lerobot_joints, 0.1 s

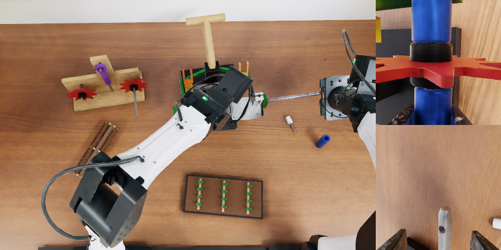R joints -11 91 65 -30 -6 76, 407 -303 148, 59 0 -81, -80 -11 -58, 42. L joints -40 109 86 -36 -7 48, 377 -47 128, 46 -24 -86, -89 -12 -44, 22. Camera 25 41 881, 37 2 -93, 0 -100 -2
{"right_j1.pos": -10.8, "right_j2.pos": 90.9, "right_j3.pos": 65.5, "right_j4.pos": -29.6, "right_j5.pos": -6.3, "right_j6.pos": 75.6, "right_grip.pos": 46, "left_j1.pos": -40.2, "left_j2.pos": 109.1, "left_j3.pos": 85.7, "left_j4.pos": -36.0, "left_j5.pos": -7.0, "left_j6.pos": 47.7, "left_grip.pos": 24}

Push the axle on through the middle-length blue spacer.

{"right_j1.pos": -10.5, "right_j2.pos": 92.3, "right_j3.pos": 64.9, "right_j4.pos": -27.8, "right_j5.pos": -6.1, "right_j6.pos": 75.9, "right_grip.pos": 45, "left_j1.pos": -40.2, "left_j2.pos": 109.1, "left_j3.pos": 85.7, "left_j4.pos": -36.0, "left_j5.pos": -7.0, "left_j6.pos": 47.7, "left_grip.pos": 12}
